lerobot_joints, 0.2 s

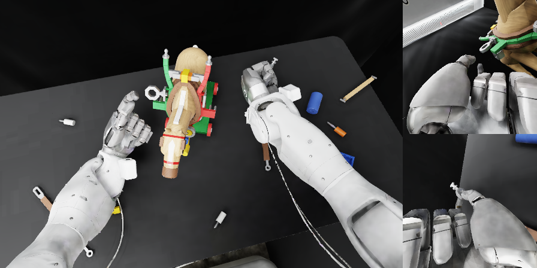R joints 49 -15 45 47 126 12 -2, 649 -247 64, 65 -72 -25, -75 -66 -4, 5, tips -35 -93 188, -34 -104 189, -18 -80 94, 2 -81 88, 23 -81 82. L joints 61 -20 -10 31 24 47 35, 567 131 186, 21 -63 75, 80 -33 -50, 16, tips -38 86 192, -37 110 192, -17 77 97, 3 78 91, 24 78 85. Camera 265 36 727, 33 -7 -94, -21 -98 0
{"right_j1.pos": 48.9, "right_j2.pos": -15.1, "right_j3.pos": 44.7, "right_j4.pos": 46.9, "right_j5.pos": 126.1, "right_j6.pos": 12.3, "right_j7.pos": -1.8, "right_grip.pos": 6, "right_thumb_x.pos": -35.0, "right_thumb_y.pos": -93.2, "right_thumb_z.pos": 188.5, "right_index_x.pos": -33.8, "right_index_y.pos": -104.0, "right_index_z.pos": 189.3, "right_middle_x.pos": -18.3, "right_middle_y.pos": -79.7, "right_middle_z.pos": 93.9, "right_ring_x.pos": 1.8, "right_ring_y.pos": -80.6, "right_ring_z.pos": 87.8, "right_little_x.pos": 23.0, "right_little_y.pos": -81.2, "right_little_z.pos": 81.8, "left_j1.pos": 61.2, "left_j2.pos": -19.6, "left_j3.pos": -10.0, "left_j4.pos": 31.3, "left_j5.pos": 23.8, "left_j6.pos": 46.5, "left_j7.pos": 34.7, "left_grip.pos": 17, "left_thumb_x.pos": -37.8, "left_thumb_y.pos": 86.4, "left_thumb_z.pos": 192.0, "left_index_x.pos": -37.0, "left_index_y.pos": 109.9, "left_index_z.pos": 192.1, "left_middle_x.pos": -17.2, "left_middle_y.pos": 77.3, "left_middle_z.pos": 97.4, "left_ring_x.pos": 2.6, "left_ring_y.pos": 77.6, "left_ring_z.pos": 91.4, "left_little_x.pos": 24.1, "left_little_y.pos": 78.3, "left_little_z.pos": 85.1}

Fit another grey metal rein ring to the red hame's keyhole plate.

{"right_j1.pos": 49.5, "right_j2.pos": -15.9, "right_j3.pos": 41.9, "right_j4.pos": 46.6, "right_j5.pos": 122.5, "right_j6.pos": 12.4, "right_j7.pos": -1.2, "right_grip.pos": 0, "right_thumb_x.pos": -35.0, "right_thumb_y.pos": -93.2, "right_thumb_z.pos": 188.5, "right_index_x.pos": -33.8, "right_index_y.pos": -104.0, "right_index_z.pos": 189.3, "right_middle_x.pos": -18.3, "right_middle_y.pos": -79.7, "right_middle_z.pos": 93.9, "right_ring_x.pos": 1.8, "right_ring_y.pos": -80.6, "right_ring_z.pos": 87.8, "right_little_x.pos": 23.0, "right_little_y.pos": -81.1, "right_little_z.pos": 81.9, "left_j1.pos": 61.2, "left_j2.pos": -19.6, "left_j3.pos": -10.0, "left_j4.pos": 31.3, "left_j5.pos": 23.8, "left_j6.pos": 46.5, "left_j7.pos": 34.7, "left_grip.pos": 20, "left_thumb_x.pos": -37.5, "left_thumb_y.pos": 86.9, "left_thumb_z.pos": 191.8, "left_index_x.pos": -36.8, "left_index_y.pos": 109.4, "left_index_z.pos": 191.9, "left_middle_x.pos": -17.2, "left_middle_y.pos": 77.3, "left_middle_z.pos": 97.4, "left_ring_x.pos": 2.6, "left_ring_y.pos": 77.6, "left_ring_z.pos": 91.4, "left_little_x.pos": 24.0, "left_little_y.pos": 78.4, "left_little_z.pos": 85.0}
